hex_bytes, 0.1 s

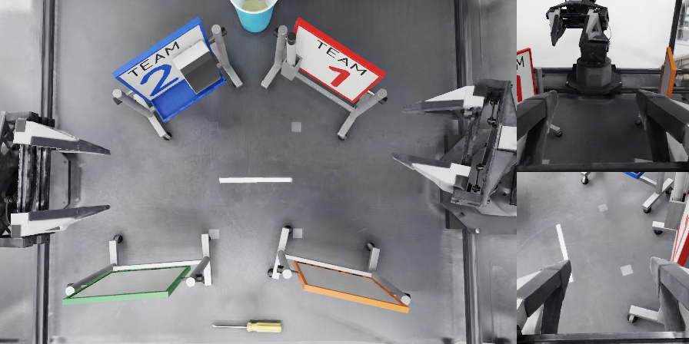R 196 467 69, -86 46 20, 25 6 97, 57. L -184 400 6, 100 -5 0, 0 -3 -100, 57. Camera 722, 0 100 4, 100 0 0

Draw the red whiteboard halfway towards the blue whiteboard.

7C5868810794749835000800800800800800800000
